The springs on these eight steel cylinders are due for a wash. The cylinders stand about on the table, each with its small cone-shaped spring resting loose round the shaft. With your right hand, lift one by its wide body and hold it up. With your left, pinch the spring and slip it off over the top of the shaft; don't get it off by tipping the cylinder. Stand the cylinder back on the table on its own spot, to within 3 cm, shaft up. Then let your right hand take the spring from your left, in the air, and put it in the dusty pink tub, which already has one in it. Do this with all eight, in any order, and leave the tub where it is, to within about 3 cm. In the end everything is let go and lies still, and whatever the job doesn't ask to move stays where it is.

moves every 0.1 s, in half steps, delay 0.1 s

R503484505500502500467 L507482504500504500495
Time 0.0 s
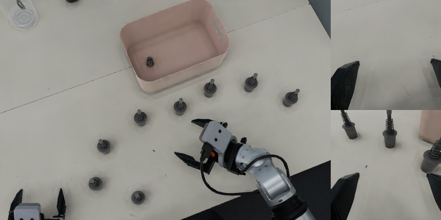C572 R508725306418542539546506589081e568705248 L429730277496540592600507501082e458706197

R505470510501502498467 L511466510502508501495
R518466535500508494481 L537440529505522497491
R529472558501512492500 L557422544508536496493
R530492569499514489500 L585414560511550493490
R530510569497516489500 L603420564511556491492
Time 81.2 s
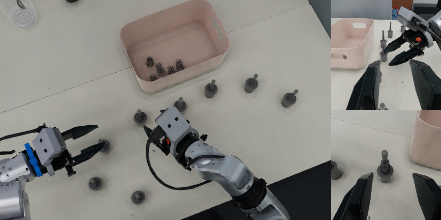C572 R490720314438548562571501570048e551709261 L467693299587517546547497412034e436694232

R487520494
R491510495
R494504494
R494502494
R494502494
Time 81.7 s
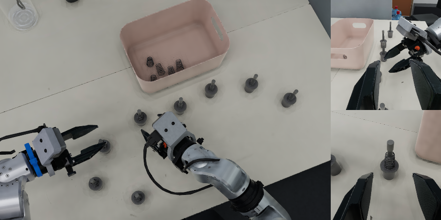C572 R489723314438548562571500570048e551709259 L467693299587517546547497412034e436694232

R496502494
R496500494
R497500495
hold
hold
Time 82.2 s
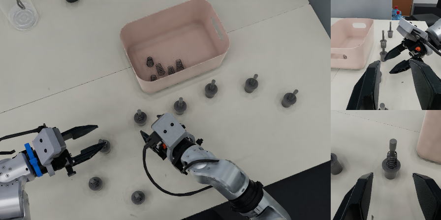C572 R489723313438548562570500571048e551709259 L467693299587517546547497412034e436694232

hold
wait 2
R494512506
R487522513
R478538522
R471544528
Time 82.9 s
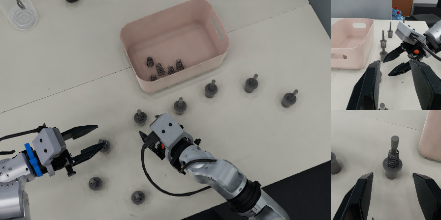C572 R487726314438549561570500571048e550709260 L467693299587517546547497412034e436694232

R474542527
R480536523
R485526518
R489518515
R492510510
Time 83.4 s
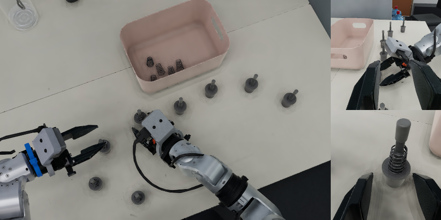C572 R483734318438549561571500571048e546709261 L467693299587517546547497412034e436694232

R493504508
R494500506501500503464
R494498506501500503464
R494496504502500501477
R495496503502498501487
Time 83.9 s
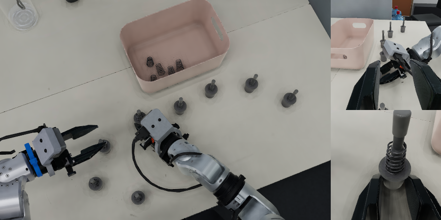C572 R482736319438549562571500571025e546709262 L467693299587517546547497412034e436694232

R497486501502498501487
R497474501502496501487
R502456494501490503490
R507440492501484503490
R516428482501470504490 L515506507502504501500
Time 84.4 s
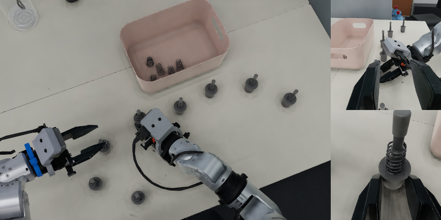C572 R483731318436550559567499574025e549708263 L467693299587517546547497412034e437694233

R522424472501460504490 L531514515501508503500
R523422468501458504490 L556526527501512503500
R518420466500458506490 L573536535499516502500
R515430473500464506490 L575536536499514502500
R517440480500470506490 L565534532499510504500
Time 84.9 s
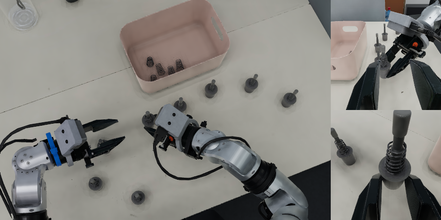C572 R489717312421550536542500591025e559702268 L480697304592516537538498407034e441696239

R513454487501480504490 L547524522499506504500
R510462495503486505490 L537516517
R504474499503494505490 L520508509
R502482507 L511502506
R499484508 L505500504
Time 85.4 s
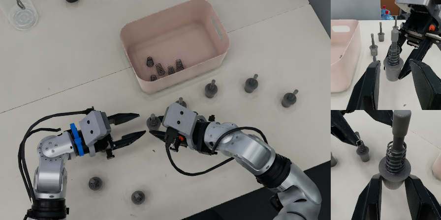C572 R491713309417549527532501595025e563698271 L487701307592517535536497407034e445698244

R501486509 L503498503
R501486509 L503498503
R501486509 L506498502
R501488509
R501492504
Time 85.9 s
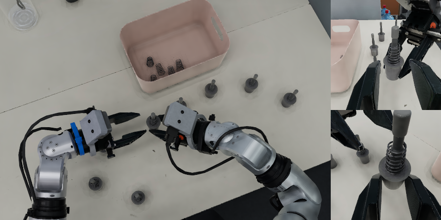C572 R490711309417548528533501595025e563698271 L487701307592517535536498407034e445698244

R501498503
hold
hold
L513502506502500501500
L523506512504500499500
L527508513
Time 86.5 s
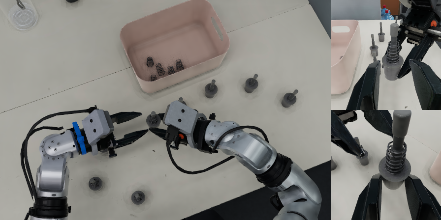C572 R490711310417547528533501595025e563698271 L490701308592517534535499406034e446698245

L523510512
L516508510
L513508506502500501500
L505506504502500501475
L503504503500500500475
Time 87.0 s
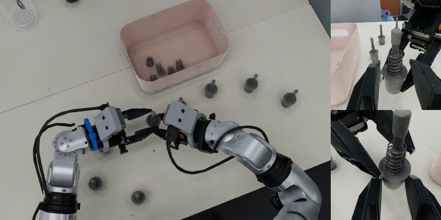C572 R490711310417547528533501595025e563698271 L493702310592516535535501406023e448699246

L501502503500500500487
L500502500500500500492
L500492500500498500493
L500480500498500499493
L501460498
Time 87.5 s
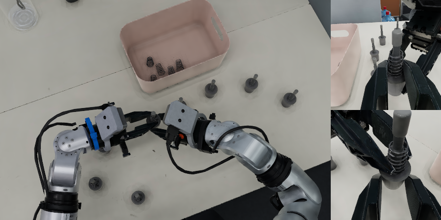C572 R490711310417547528533501595025e563698271 L494701310592517535535501406017e448698247

L501442498
L501436498
L501436498
L501450498
L499462497
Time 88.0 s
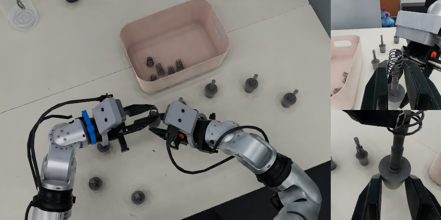C572 R490711310417547528533501595025e562699271 L494689310592517534535501406017e445694249

R496512505498506499490 L480474491
R492522510498514499490 L458478486
R481544519501528498490 L428484469502496494490
R475562525501538496490 L407490456501494492490
R471574530501544496490 L413500452504490487490
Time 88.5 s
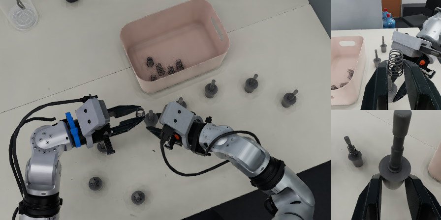C572 R488717312422548539546502589025e558702268 L483687306591517537538499407017e442693245

R471578535502546494490 L429502455506490483490
R476570528502540494490 L455504466508490484490
R480560521502530494490 L468498477508490488490
R486546510503518497490 L484496486507494492490
R486534504503510499490 L490494492
